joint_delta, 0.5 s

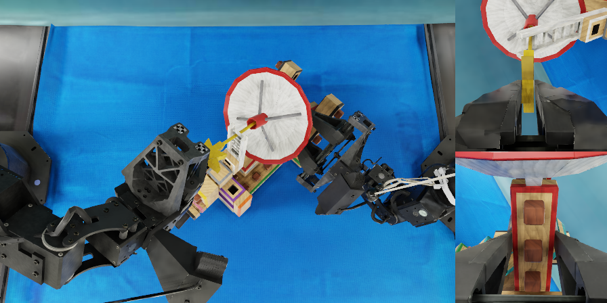R joints 17 11 59 63 -80 -61, 83 -111 145, 70 71 -1, 51 -49 71, 31. L joints -26 -1 3 50 76 9, -35 38 312, 58 -52 -63, -46 43 -78, 8. Camera -174 -5 791, 30 2 -95, 2 -100 -2

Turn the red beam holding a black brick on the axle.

R501500500500500500469 L517476518480467520492
